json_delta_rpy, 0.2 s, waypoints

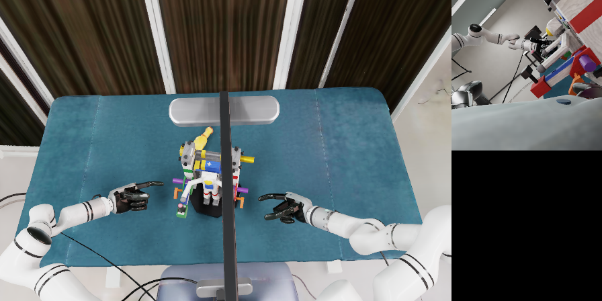R 335 -131 203, 6 99 12, 75 3 -67, 104, tips -15 69 143, -23 160 147, -24 69 86, -40 74 74, -55 78 62. L 414 197 204, 0 -94 34, 63 -26 -73, 100, tips -10 68 142, 0 157 149, 10 72 83, 28 75 80, 45 79 71. Camera -43 0 1238, 49 -2 -87, -6 -100 -1

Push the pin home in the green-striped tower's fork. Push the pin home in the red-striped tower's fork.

{"right": {"position": {"x": 15.4, "y": -1.4, "z": 1.7}, "rotation": {"roll": -0.6, "pitch": -1.5, "yaw": -0.9}, "grip": 1.00, "index": {"index_x": 0.0, "index_y": -0.3, "index_z": 0.1}}, "left": {"position": {"x": 4.8, "y": -6.0, "z": -2.2}, "rotation": {"roll": -0.6, "pitch": -0.4, "yaw": -0.8}, "grip": 1.00, "thumb": {"thumb_x": 0.0, "thumb_y": 0.5, "thumb_z": -0.2}, "index": {"index_x": 0.1, "index_y": -0.5, "index_z": 0.1}}}
